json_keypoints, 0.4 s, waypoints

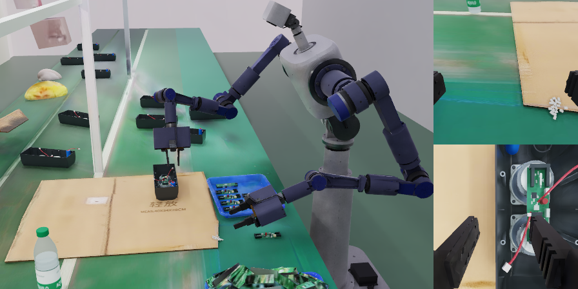R 549 -82 113, -2 35 -94, 100 5 0, 35. L 365 434 129, 92 1 -38, 2 -100 2, 82. Camera 568 1775 870, -10 -93 -34, -99 11 0
{"right": {"points": [551.0, -123.4, 225.3, 521.5, -83.2, 112.8, 576.2, -80.4, 112.8]}, "left": {"points": [253.9, 432.9, 174.6, 365.8, 383.4, 129.4, 363.7, 485.4, 127.8]}}

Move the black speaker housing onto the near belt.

{"right": {"points": [544.7, -124.8, 225.7, 515.4, -84.9, 113.1, 570.0, -82.0, 113.1]}, "left": {"points": [253.8, 432.9, 174.4, 365.8, 383.5, 129.4, 363.7, 485.4, 127.8]}}
